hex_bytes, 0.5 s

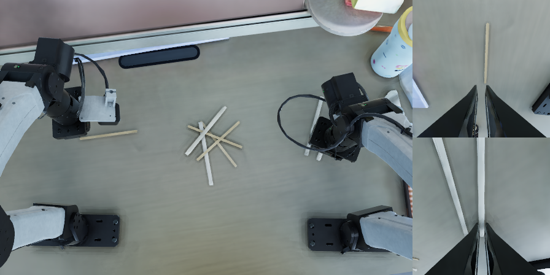R 259 838 192, -1 100 2, 91 2 -41, 13. L -289 783 235, 2 100 1, 14 1 -99, 16. Camera 856, -2 97 25, 100 2 0

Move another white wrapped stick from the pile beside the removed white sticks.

7CD79461E7EB7F381ACF2800800800800800800D7F
